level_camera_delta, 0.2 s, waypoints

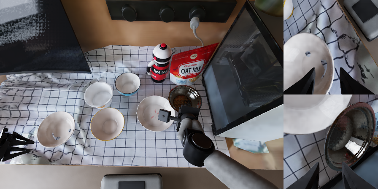R 177 552 203, 14 82 56, 17 -57 80, 30. L -445 545 72, 65 76 6, -43 43 -79, 34. Base. Camera 661, -1 88 48, 100 1 0

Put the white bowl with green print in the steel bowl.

R505505502500502500504 L500500500500500500499 B500500500
